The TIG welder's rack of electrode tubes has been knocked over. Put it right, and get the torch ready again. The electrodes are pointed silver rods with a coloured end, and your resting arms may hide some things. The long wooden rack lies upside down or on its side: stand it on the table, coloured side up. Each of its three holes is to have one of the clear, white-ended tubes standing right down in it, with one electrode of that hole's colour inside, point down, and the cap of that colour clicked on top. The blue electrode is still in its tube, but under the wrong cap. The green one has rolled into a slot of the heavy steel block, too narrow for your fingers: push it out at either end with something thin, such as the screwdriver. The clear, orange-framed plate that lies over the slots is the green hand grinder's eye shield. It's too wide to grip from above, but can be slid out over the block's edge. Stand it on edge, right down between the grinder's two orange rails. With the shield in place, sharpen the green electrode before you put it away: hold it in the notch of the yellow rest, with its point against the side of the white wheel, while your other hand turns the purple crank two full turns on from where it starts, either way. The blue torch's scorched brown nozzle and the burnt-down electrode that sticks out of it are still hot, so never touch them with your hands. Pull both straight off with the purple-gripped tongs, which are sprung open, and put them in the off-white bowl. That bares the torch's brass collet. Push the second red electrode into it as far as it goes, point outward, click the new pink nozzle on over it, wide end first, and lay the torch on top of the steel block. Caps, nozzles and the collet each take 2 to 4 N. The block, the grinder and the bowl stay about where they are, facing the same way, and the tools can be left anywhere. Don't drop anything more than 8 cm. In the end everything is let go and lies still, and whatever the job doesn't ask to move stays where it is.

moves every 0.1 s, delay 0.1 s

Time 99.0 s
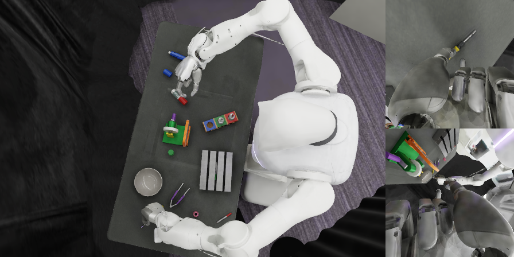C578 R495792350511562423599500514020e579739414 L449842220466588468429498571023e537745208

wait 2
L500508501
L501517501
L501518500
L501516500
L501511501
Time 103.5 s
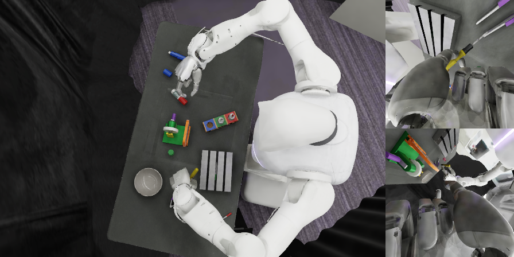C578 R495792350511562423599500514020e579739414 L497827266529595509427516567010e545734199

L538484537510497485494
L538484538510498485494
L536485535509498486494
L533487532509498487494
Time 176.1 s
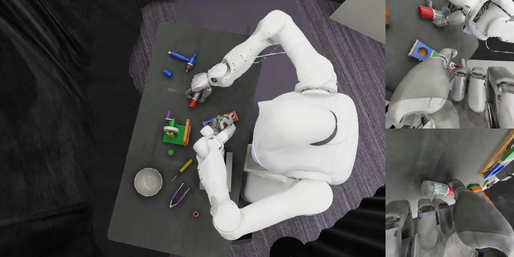C578 R503850364486593467591499458041e588762415 L535820334493535593598487512018e532758222

R500482501
R500478501
R500482501
R500487500
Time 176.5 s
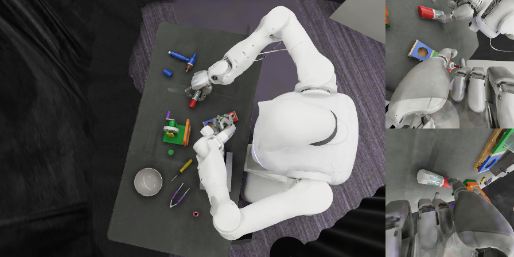C578 R503842364486593467591499458041e590759417 L535820334493535593598487512018e532758222

R500494501500500499500
R500500501501500498500
hold
hold
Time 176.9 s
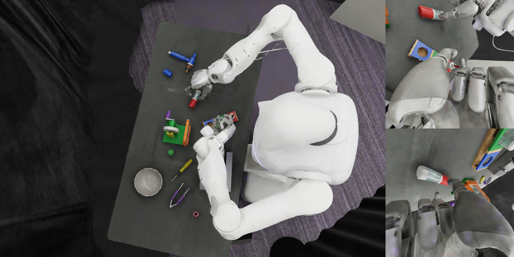C578 R503840364487594468591498458041e591758418 L535820334493535593598487512018e532758222

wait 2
R500507501
R500514501
R500519499
R500521499500499500500
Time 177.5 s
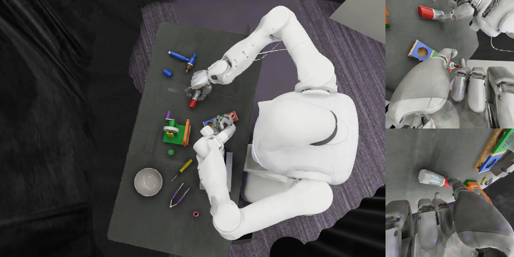C578 R502844364488594468591497458041e590759417 L535820334493535593598487512018e532758222

R500516499
R500511500
R500505500
hold
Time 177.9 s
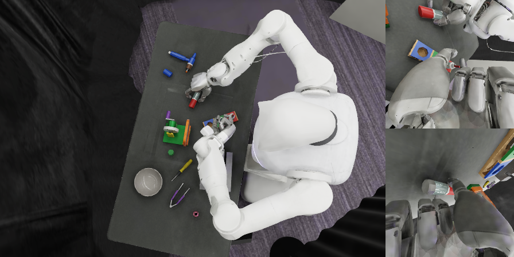C578 R502850364488594468591497459041e588762415 L535820334493535593598487512018e532758222

hold
hold
R500500499500499500492
R500500500500500500492
R500500500500500500484
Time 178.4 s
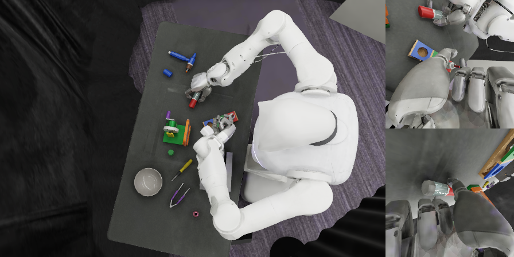C578 R503850364488594468591497459038e588762415 L535820334493535593598487512018e532758222

R500500500500500500484
R500500500500500500485
R500500500500500500486
R500500500500500500492
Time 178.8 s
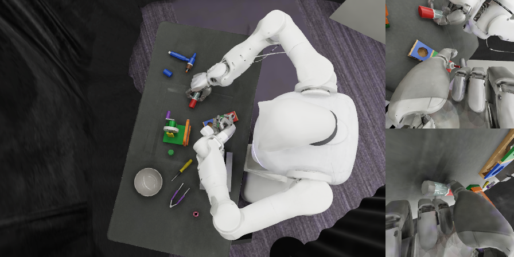C578 R503850364488594468591497459026e588762415 L535820334493535593598487512018e532758222

R500500500500500500492
R500500500500500500492
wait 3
R500492500
R500484500
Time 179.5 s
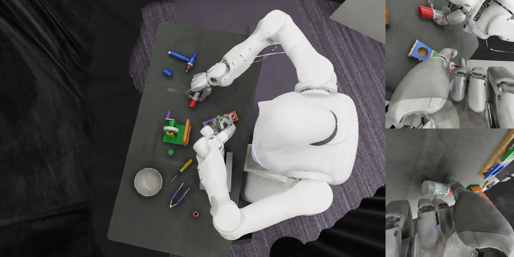C578 R503849364488594468591497459026e588762415 L535820334493535593598487512018e532758222

R500479501
R500477501
R500482501500502500490
R500489500
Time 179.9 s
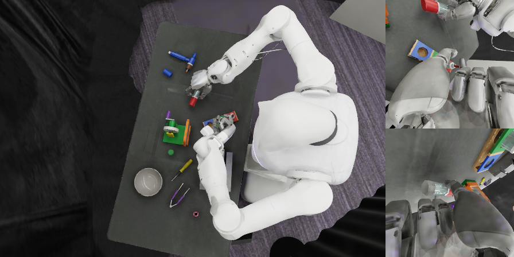C578 R503841364488594468591497459026e590758417 L535820334493535593598487512018e532758222

R500502500
R500512500
R500513500
R500511500
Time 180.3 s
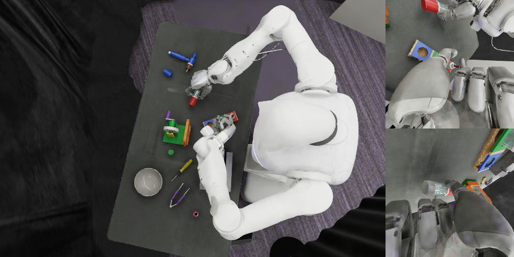C578 R503842364488594468591497458026e590759417 L535820334493535593598487512018e532758222

R500506499
hold
hold
hold
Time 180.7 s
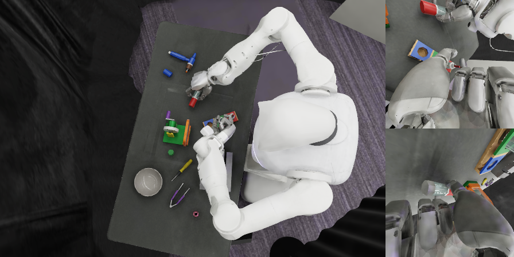C578 R503844364488594468591497458026e589760416 L535820334493535593598487512018e532758222

hold
R500507500
R500514500499500501490
R501513500
R501511500
R500506500
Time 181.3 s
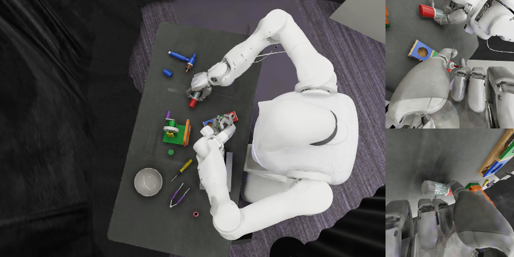C578 R503849364487594467591498458026e588762416 L535820334493535593598487512018e532758222

hold
hold
hold
R500500500500500500522
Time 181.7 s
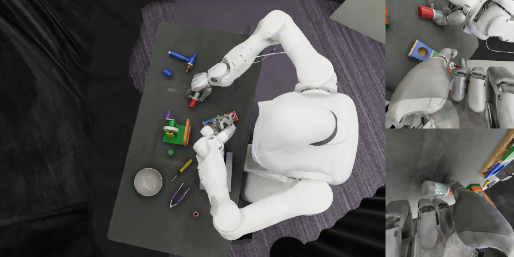C578 R503850364487593467591498458026e588762415 L535820334493535593598487512018e532758222

R500500499500500500522
R500500499500500500511
hold
hold
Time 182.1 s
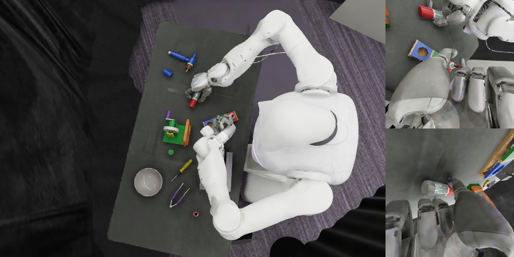C578 R503850364487593467591498458041e588763415 L535820334493535593598487512018e532758222

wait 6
R500494500
R500488500
R500482501
R500478501
R500482502
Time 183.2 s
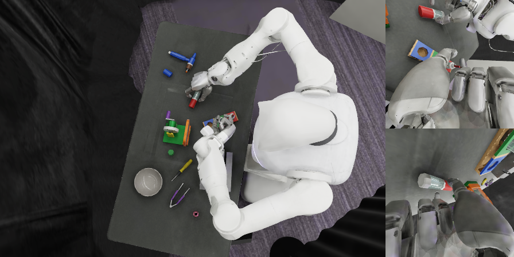C578 R503844364487593467591498458041e590760416 L535820334493535593598487512018e532758222

R500487501
R500494500
R499499501
hold
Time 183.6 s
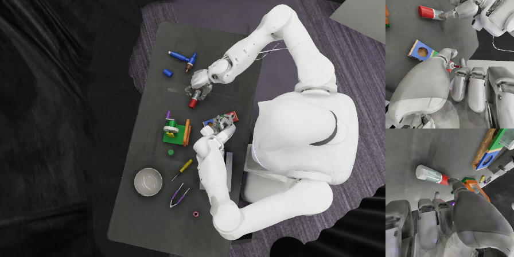C578 R503839364487594467591498458041e591758418 L535820334493535593598487512018e532758222

hold
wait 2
R500507500501500499500
R500514500
R501520500
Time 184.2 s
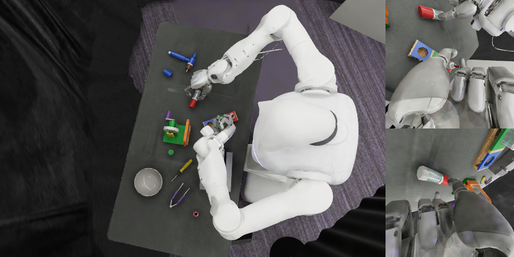C578 R502842364487594468591498458041e590759417 L535820334493535593598487512018e532758222

R501522500
R501517499
R500511499
R500506500
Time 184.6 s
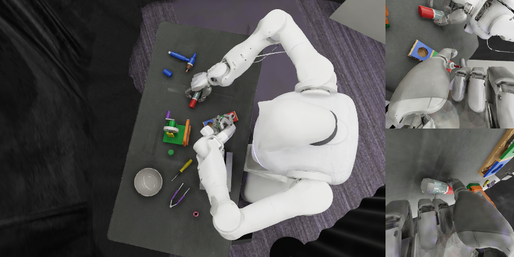C578 R502849364488594468591497458041e588762415 L535820334493535593598487512018e532758222

hold
hold
hold
R500500500500500500492
R500500500500500500492
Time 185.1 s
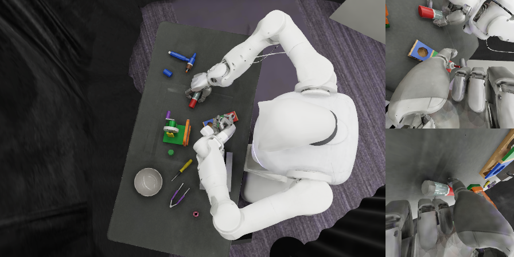C578 R503850364488594468591497458041e588762415 L535820334493535593598487512018e532758222

R500500500500500500484
R500500500500500500484
R500500500500500500485
R500500500500500500486
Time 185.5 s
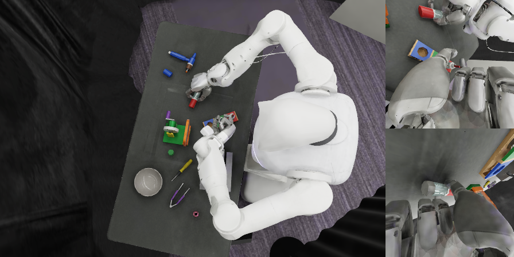C578 R503850364488594468591497458026e588762415 L535820334493535593598487512018e532758222

R500500500500500500492
R500500500500500500492
R500500500500500500492
hold
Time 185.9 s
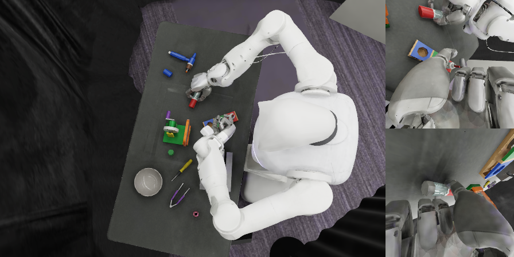C578 R503850364488594468591497458026e588762415 L535820334493535593598487512018e532758222

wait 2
R500492500
R500484500
R499479501
R500477500
R500482500
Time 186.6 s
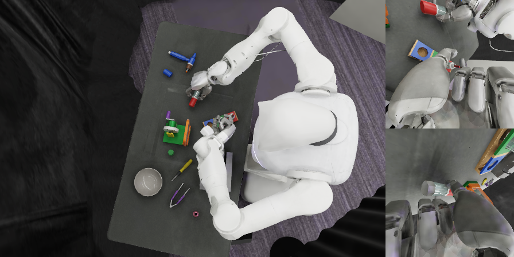C578 R503843364488594468591497458026e589760417 L535820334493535593598487512018e532758222

R500489500
R500502500
R500512500
R501513500
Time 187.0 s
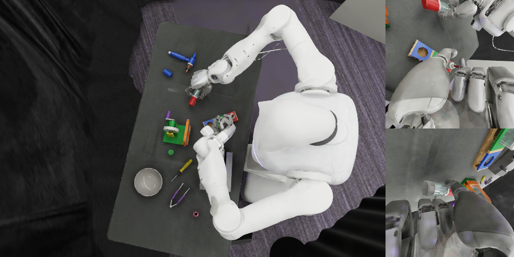C578 R502840364487594468590498458026e591758417 L535820334493535593598487512018e532758222

R500511500
R500506500
hold
hold
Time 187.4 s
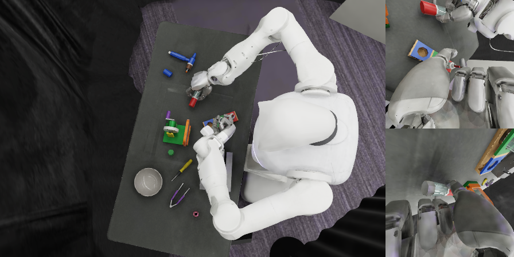C578 R503845364488594468591497458026e589760416 L535820334493535593598487512018e532758222

hold
R499506500
R499513499
R500513499
R500510499499500501490
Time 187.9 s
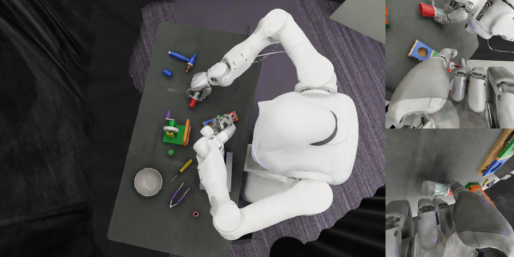C578 R502848364488594468591497458026e588761416 L535820334493535593598487512018e532758222

R500505500
hold
hold
hold
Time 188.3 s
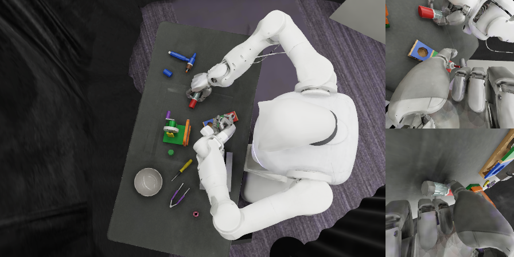C578 R503850364487593467591498458026e588763415 L535820334493535593598487512018e532758222

R500500500500500500522
R500500500500500500522
R500500500500500500511
hold
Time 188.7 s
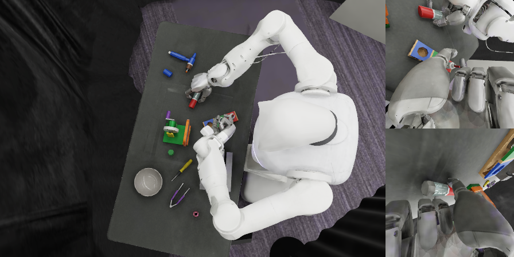C578 R503850364487593467591498458040e588763415 L535820334493535593598487512018e532758222

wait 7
R502500505
R504500509
R505500512501500499500
R506500513
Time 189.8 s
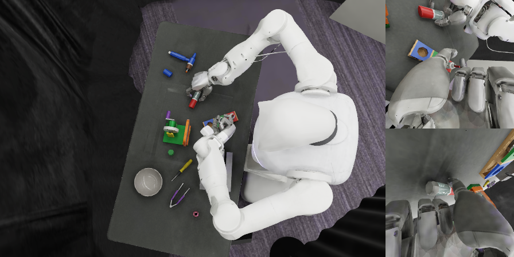C578 R504850367487594467591498458041e589762416 L535820334493535593598487512018e532758222

R505500510
R504500508
R502500504
hold
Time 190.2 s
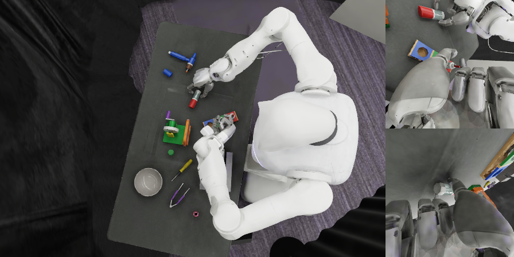C578 R505850371487594468591498458041e591761417 L535820334493535593598487512018e532758222

hold
hold
R501500500500499500492
R501500500500499500492
R500500500500500500484
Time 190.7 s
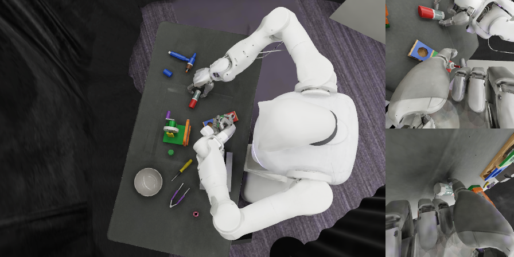C578 R506850371488594468591498458038e591760417 L535820334493535593598487512018e532758222

R500500500500500500484
R500500501500500500485
R500500501500500500486
R500500500500500500492
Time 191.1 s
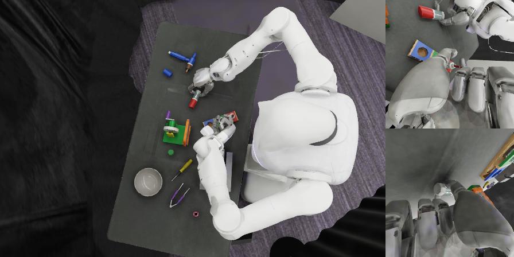C578 R506850371488594468591498459026e591760417 L535820334493535593598487512018e532758222

R500500500500500500492
R500500500500500500492
hold
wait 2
L497499500501499504523
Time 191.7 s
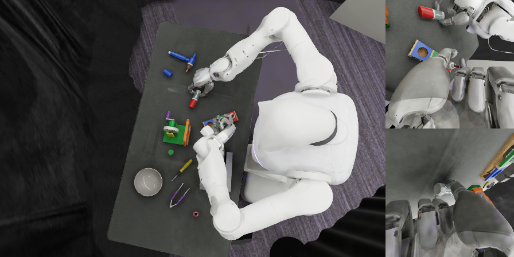C578 R506850371488594468591498459026e591760417 L535820334493535593598487512018e532757222

L495498500502499509523
L491497499502500516510
L489497498503500522500
L486495497504500527500
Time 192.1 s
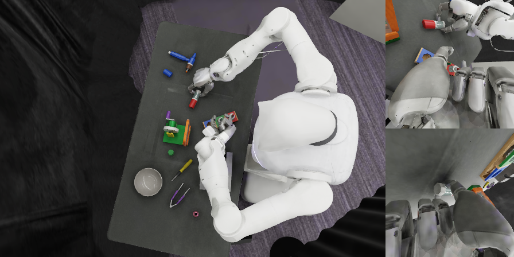C578 R506850371488594468591498459026e591760417 L532820334486530594599506513039e532756220

L484494497504499530500
L484493496504498530500
L484492496504498530500
L484490496505498530500
